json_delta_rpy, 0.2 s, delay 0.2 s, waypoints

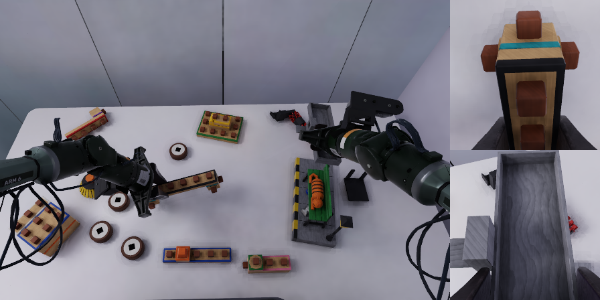R 374 -270 187, 66 1 -75, -13 -98 -12, 53. L 305 116 81, 13 -41 -90, 98 19 6, 31. Camera 2 -33 704, 55 -1 -83, -2 -100 0

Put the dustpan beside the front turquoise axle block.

{"right": {"position": {"x": -35.9, "y": 38.6, "z": 15.1}, "rotation": {"roll": 1.5, "pitch": 0.4, "yaw": 0.4}, "grip": 0.13}, "left": {"position": {"x": -0.1, "y": -0.5, "z": 0.1}, "rotation": {"roll": 0.0, "pitch": 0.3, "yaw": -0.2}, "grip": 0.01}}
